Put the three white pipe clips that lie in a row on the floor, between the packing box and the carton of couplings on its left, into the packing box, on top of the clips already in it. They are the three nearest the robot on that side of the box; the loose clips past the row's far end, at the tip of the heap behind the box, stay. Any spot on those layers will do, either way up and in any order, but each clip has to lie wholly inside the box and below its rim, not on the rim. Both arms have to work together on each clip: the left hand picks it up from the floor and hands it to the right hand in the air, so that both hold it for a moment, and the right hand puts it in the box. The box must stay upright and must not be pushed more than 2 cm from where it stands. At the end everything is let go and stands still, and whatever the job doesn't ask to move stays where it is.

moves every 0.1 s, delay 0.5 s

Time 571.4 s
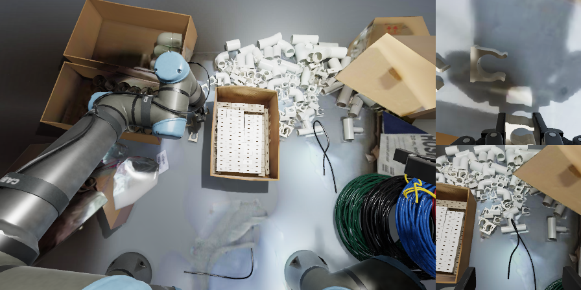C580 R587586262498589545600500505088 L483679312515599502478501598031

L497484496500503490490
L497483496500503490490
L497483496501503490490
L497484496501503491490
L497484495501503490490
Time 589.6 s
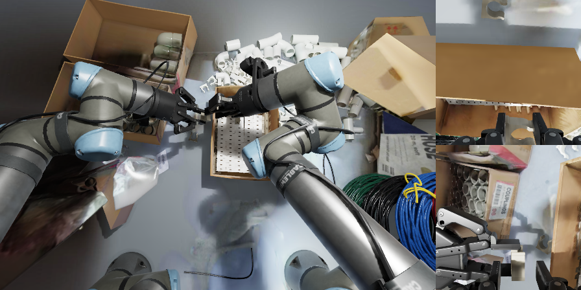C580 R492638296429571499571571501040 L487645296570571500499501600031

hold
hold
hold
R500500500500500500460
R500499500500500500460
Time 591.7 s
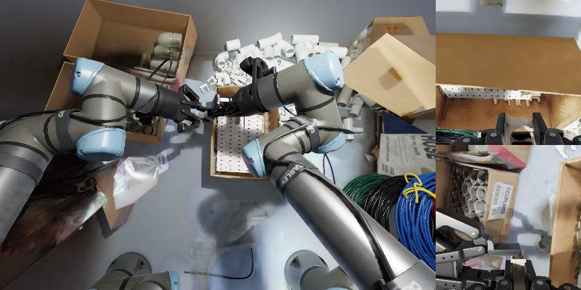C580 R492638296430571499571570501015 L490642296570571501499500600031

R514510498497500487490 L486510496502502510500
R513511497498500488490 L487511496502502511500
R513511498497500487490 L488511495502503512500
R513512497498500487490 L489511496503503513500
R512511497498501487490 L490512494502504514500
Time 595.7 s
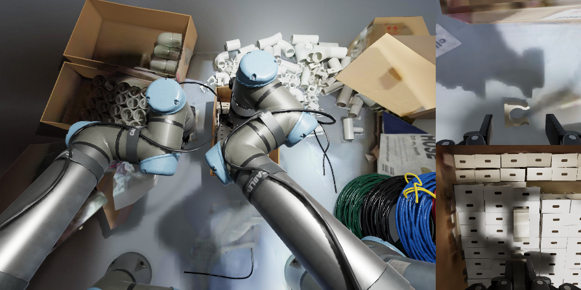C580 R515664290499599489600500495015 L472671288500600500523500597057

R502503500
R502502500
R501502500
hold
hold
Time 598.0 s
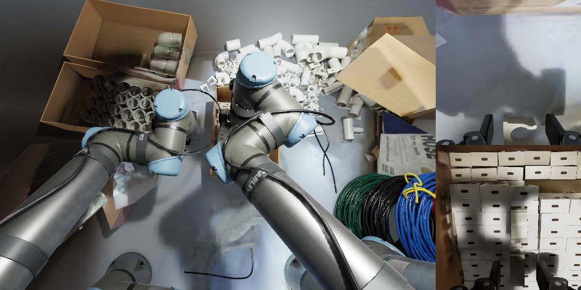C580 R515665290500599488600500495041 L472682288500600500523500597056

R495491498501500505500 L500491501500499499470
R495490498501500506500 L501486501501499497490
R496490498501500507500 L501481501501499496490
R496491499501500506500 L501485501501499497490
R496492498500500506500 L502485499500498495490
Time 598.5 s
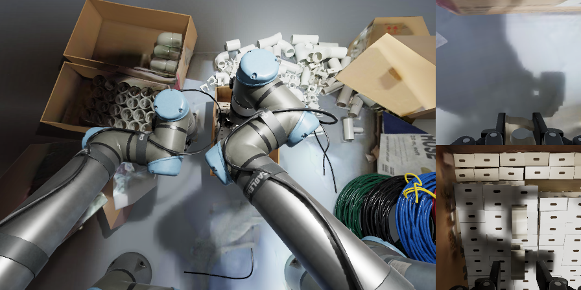C580 R515662290499599489600501495041 L472682288500600500522500597031

R494492498501500507500 L503484500500497492490
R494490497501500508500 L503481500500497489490
R494490498501499508500 L503483498500497490490
R494490498501499508500 L504483498500497490490
R493490497501500508500 L505484498499497490490
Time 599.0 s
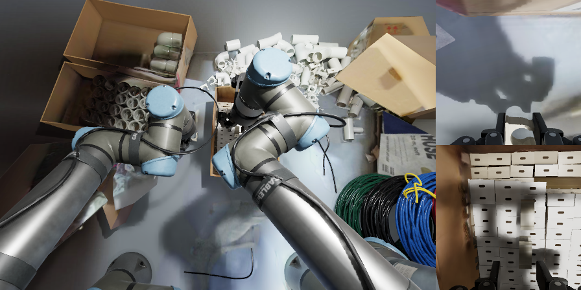C580 R513659289490599490599509495041 L473677288504600500521499598031

R492490496502500509500 L505484498499497489490
R493490497501500508500 L505484498499497490490
R492490497502499509500 L505483497500497490490
R492489497501500509500 L506484497500497490490
R491489496502500510500 L507484497500497489490
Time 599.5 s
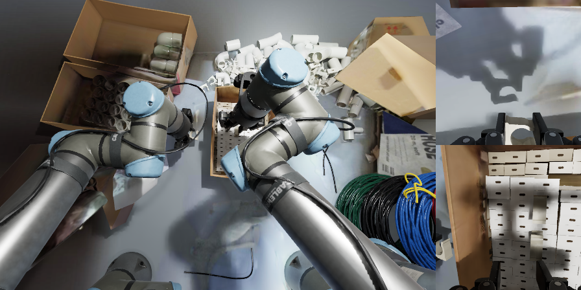C580 R510655288479597491598521496041 L474669287519598500516497599031

R491489497501500509500 L507485497499497490490
R491489497502500509500 L507484497499497490490
R490489497502500510500 L507484496499497490490
R490489496502500511500 L508484497499497489490
R490489496502500510500 L508485497498498490490
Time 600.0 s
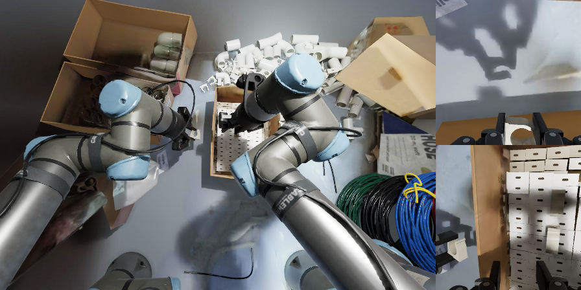C580 R506651286466594493594534496041 L477663286535594501510495599031

R490488497502500510500 L509486497498498490490
R490488497502500510500 L509485497499498490490
R490487497502500511500 L510484498499497489490
R490488497502500511500 L509485498499497490490
R490487498503500511500 L510486498498497490490
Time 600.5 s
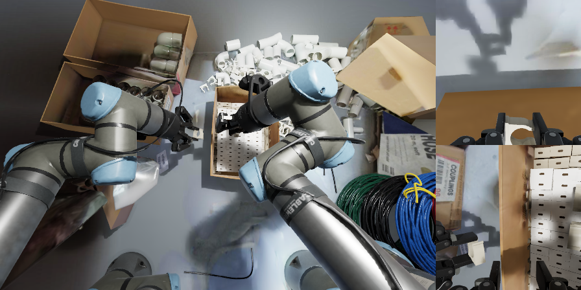C580 R502647285452587495588548497041 L480656284550587501505496600031

R489486498503500512500 L510486499498498490490
R490487498502500511500 L510486499498498489490
R494492499501500507500 L506491500499499493490
R498497500 L502496500
hold
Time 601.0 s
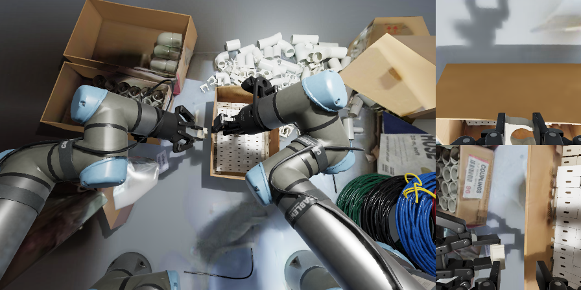C580 R497642283438578497579562499041 L485650283563578501501498600031

hold
hold
L505496501
L509493501
L512490501
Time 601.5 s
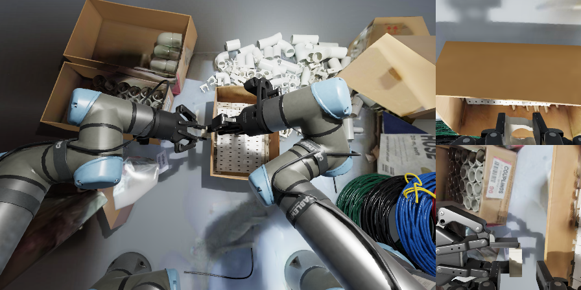C580 R494638283429571499571571501041 L488646283571571501498500600031

L511489501
L509491501
L506492501
L503496501
L501497501
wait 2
R500500500500500500460
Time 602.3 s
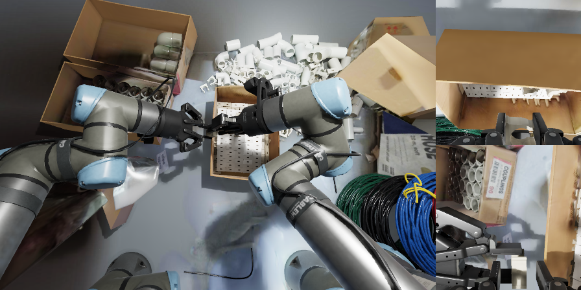C580 R494638283429571499571571501041 L492642283571571501499501600031

R500500500500500500460
R500500500500500500461
R500500500500500500477
R500500500500500500486
R500500500500500500486
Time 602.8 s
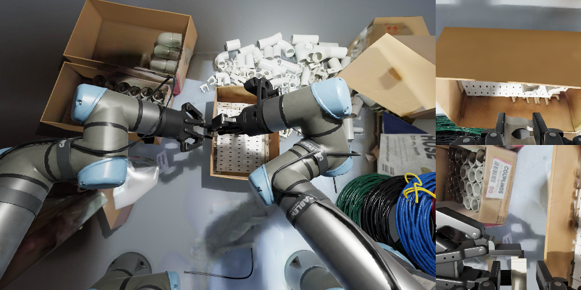C580 R494638283429571499571571501040 L492642283571571501499500600031

R500500500500500500486
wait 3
L501500500500500500526
L501499500500500500526
R505503499499500498490 L497501500500500500526
R510506498499500497490 L492503500500500500518
R513508498499500496490 L489505499500500501506
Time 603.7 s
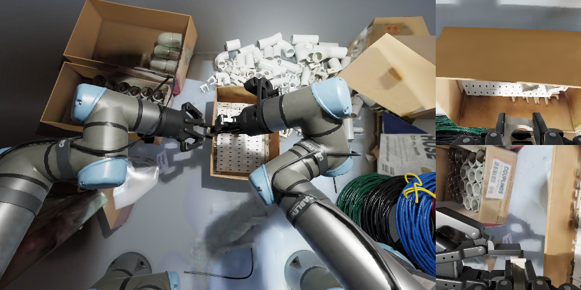C580 R495638283429571499571571501015 L492642283571571501499500600031

R513508498499500492490 L489505498
R513510498498500488490 L489504498
R512509498498499487490 L489503499
R511509497498499488490 L489502499
R511509497498500487490 L488502499
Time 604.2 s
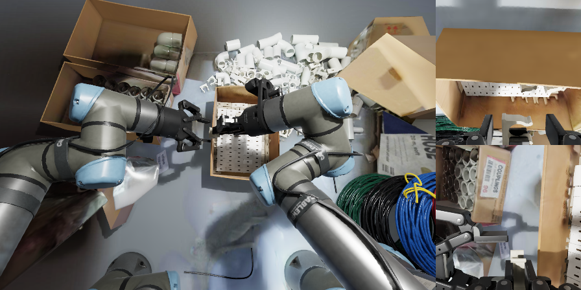C580 R497640283431573498573569500015 L491642283571570501499500600057

R510509497498500487490 L488502499
R510510497498500487490 L488501499
R509510497498500487490 L489500499
R509511497498500487490 L489500499
R509510497498500487490 L489499500
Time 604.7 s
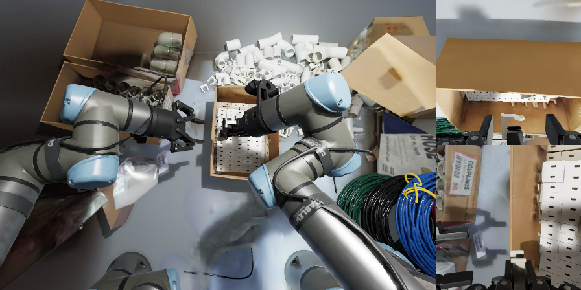C580 R503645282445584496584555498015 L486642283570571501499500600057

R509512497498500487490 L488499500
R508512497498501487490 L489499500
R507512498499501488490 L489499499
R507511498499500488490 L490499499
R506511498499500489490 L491499500
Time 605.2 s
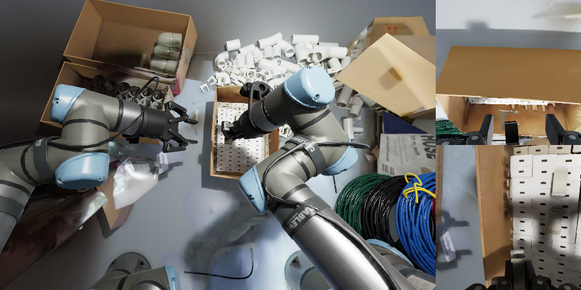C580 R507650280464593493593536496015 L481642283571571501499500600057

R505509498499500491490 L492499500
R503508498499500493490 L493499500
R503507499499500494490 L493499499
R502507499499500494490 L494499499
R502507499499500495490 L494499499
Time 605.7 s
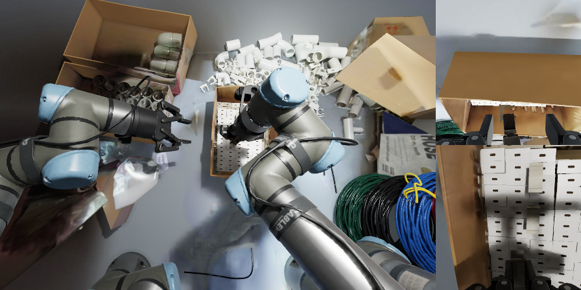C580 R511655279481598491598518495015 L477642283570571501499500600057

R501506499500500495490 L495500500
R502505499500500496490 L495500500
R501504499500500497490 L496500500
R501504500 L496500499
R500504500 L497500499
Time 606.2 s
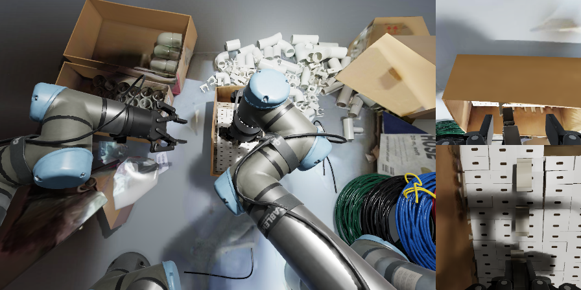C580 R513660278494599489600505494015 L474641283570571501499500600057

R500503500 L497500499
R500504500 L497500500
R500503500 L497500500
R500504500 L497500500
R501503500 L497500499
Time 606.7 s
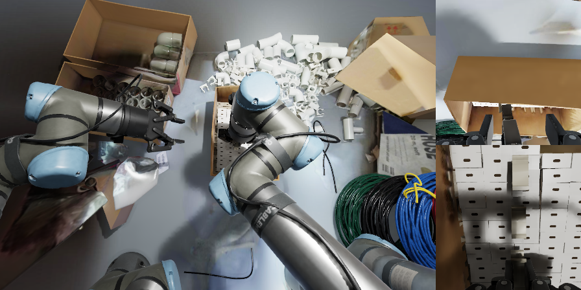C580 R514662278499599489600500494015 L472640283570571501499500600057

R500503500 L497500500
R501502500 L498500500
R500503500 L498501500
R501503500 L498501499
R500503500 L497501499
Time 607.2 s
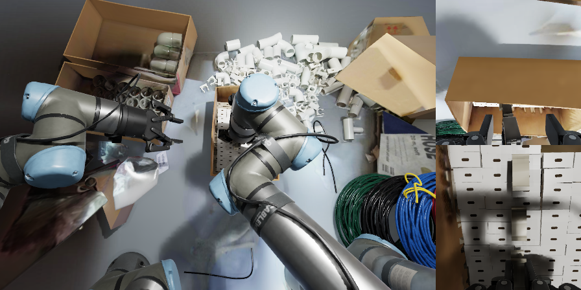C580 R514663278499599489600500494015 L471640283570571501499500600057

R501503500 L497500499
R500503500 L497500500
R501503500 L498500500
hold
hold
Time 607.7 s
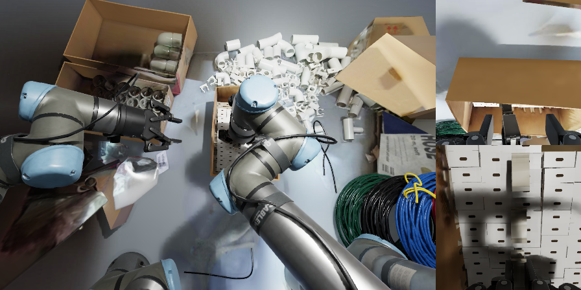C580 R514665278499599489600500494015 L470640283570571501499500600057

hold
hold
hold
R500500500500500500526
R500500500500500500526
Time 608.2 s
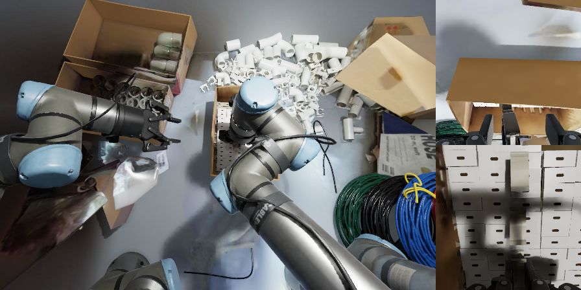C580 R515666278499599489600500494015 L470640283570571501499500600057

R500500500500500500526
R500500500500500500516
R500494500
R500488500
R500482500
R500482500
R501482500
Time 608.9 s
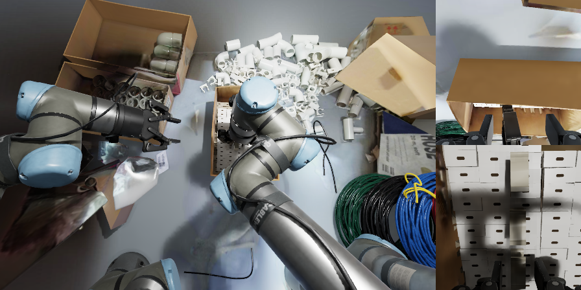C580 R515666278499599489600500494037 L470640283570571501499500600057

R502483501
R502482501
R502482501
R503482500
R504482500
